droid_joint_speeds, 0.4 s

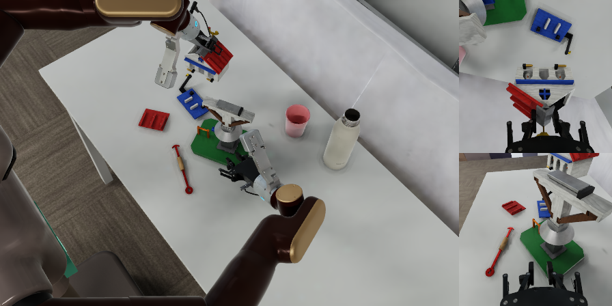R joints 72 30 -89 -51 57 -4 60, 531 -42 100, 5 87 -48, 100 -7 -2, 22. L joints -105 26 103 -64 21 -25 -73, 627 211 236, 44 19 -88, -38 92 1, 26. Camera 154 -519 1218, 30 39 -87, 80 -60 0

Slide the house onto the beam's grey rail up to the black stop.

[0.00, 0.00, 0.00, 0.00, 0.00, 0.00, 0.00, 0.65, -0.58, -0.14, 0.35, -0.29, -0.65, 0.37, -0.24, 1.00]
